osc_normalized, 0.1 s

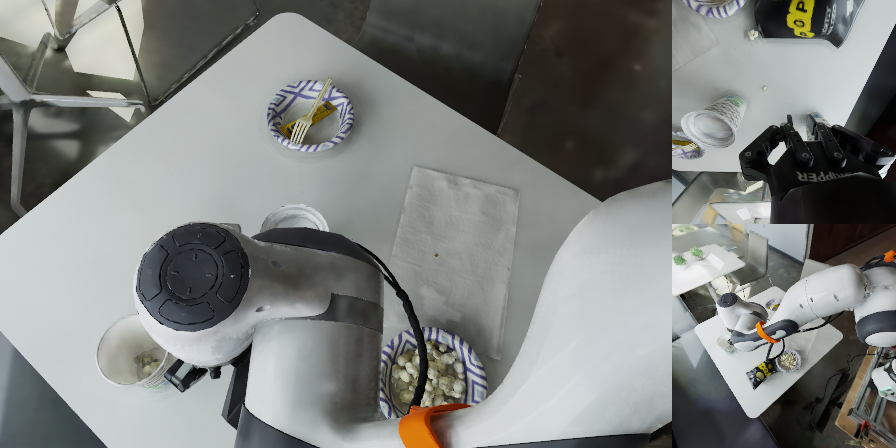R 701 326 121, 17 -4 -99, 13 99 -1, 32. Camera 503 401 765, 23 -39 -89, -86 -51 1

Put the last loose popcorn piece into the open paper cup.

[-0.124, -0.078, -0.053, 0.030, 0.070, -0.142, 0.23]
